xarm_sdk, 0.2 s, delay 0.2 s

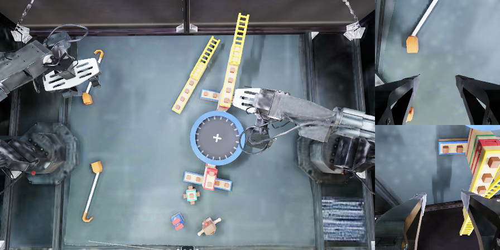R 151 -196 171, 27 -7 -96, 21 98 -1, 44. L 189 292 133, -5 -5 -100, 33 -94 3, 48. Camera 0 -7 853, 11 1 -99, 0 -100 -1
right.set_servo_cartesian([151.3, -195.8, 170.8, -179.4, 16.3, 168.0])
right.set_gripper_position(603)
left.set_servo_cartesian([189.3, 291.7, 132.8, 178.2, 3.8, 19.3])
left.set_gripper_position(658)

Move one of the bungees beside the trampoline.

right.set_servo_cartesian([151.2, -195.6, 171.0, -179.4, 16.3, 168.0])
right.set_gripper_position(621)
left.set_servo_cartesian([190.9, 331.1, 102.3, 180.2, 3.1, 18.1])
left.set_gripper_position(674)
